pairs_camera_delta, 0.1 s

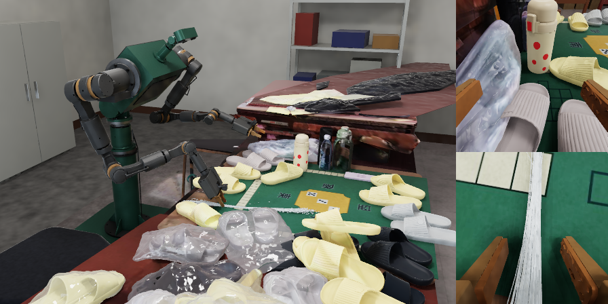R -22 215 1831, 50 84 21, -17 33 -93, 36. L 177 -98 2283, 89 43 -18, -33 32 -89, 72. Camera 853, 0 -94 -34

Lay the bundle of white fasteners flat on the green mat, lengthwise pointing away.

R: position x=+0 y=+4 z=+1 rotation rx=-0.1 ry=+0.0 rz=+0.1
